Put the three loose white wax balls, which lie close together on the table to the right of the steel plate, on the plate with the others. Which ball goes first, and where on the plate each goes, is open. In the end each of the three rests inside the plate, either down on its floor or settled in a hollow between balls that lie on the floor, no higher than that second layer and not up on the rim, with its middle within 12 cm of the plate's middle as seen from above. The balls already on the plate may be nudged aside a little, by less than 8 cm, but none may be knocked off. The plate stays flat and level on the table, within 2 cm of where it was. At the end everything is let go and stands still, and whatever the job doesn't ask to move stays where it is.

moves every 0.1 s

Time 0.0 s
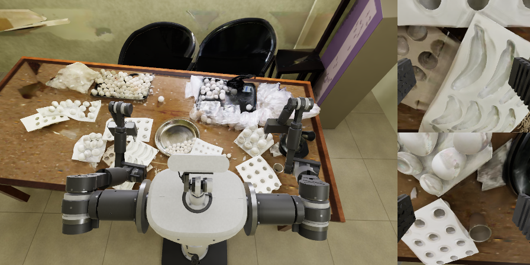C557 R614767413500600498600500499080e628762363 L401784417502600496600498496080e407772361

R493502497501497500461
R485503495501493501461
R470508487502485502478
R458511481504478502495
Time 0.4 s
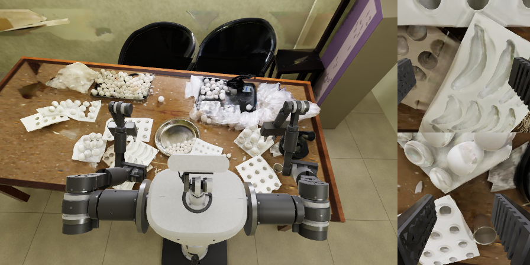C557 R605770409499600501599501513044e628763361 L401784417502600496600498496080e407772361

R450514477505474503500e506509487
R447515476504472503500e556480494
R452516474504472501500
R458516474505472499500
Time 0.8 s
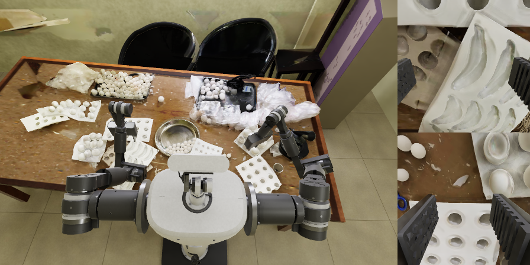C557 R580777399491599506586505551042e644755359 L401784417502600496600498496080e407772361

R460517475505471499500
R457517477505472500500
R455520478504474501500
R455523480504476501500
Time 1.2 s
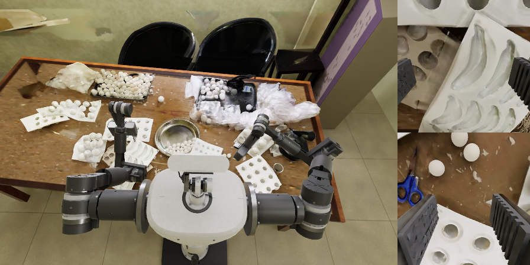C557 R562784391487599510559500580042e650742365 L401784417502600496600498496080e407772361

R462526484502486501500e480509506
R472526487500495501500e484507504
R486520494
R493515498
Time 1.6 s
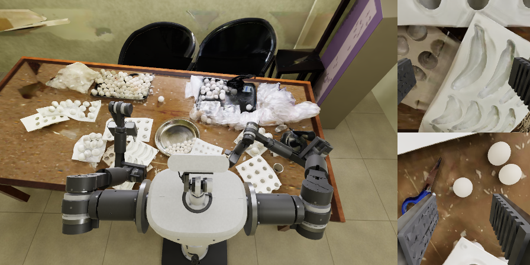C557 R552794388485598510553500585042e645745366 L401784417502600496600498496080e407772361

R497508500
R499502499e501495503
Re501494504
hold
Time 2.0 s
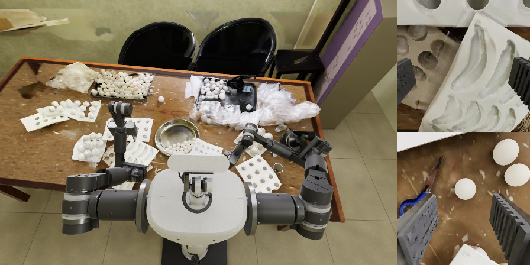C557 R552795387485598509553500585042e645746366 L401784417502600496600498496080e407772361

hold
hold
R497508502
R496517504
R496521503
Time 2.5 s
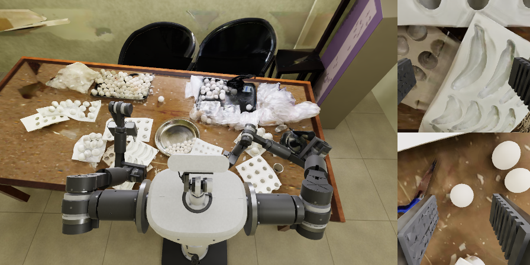C557 R551799389485598510553499585042e644746366 L401784417502600496600498496080e407772361

R496523501
R497517500e500499501
R498512499e502494503
R500505501
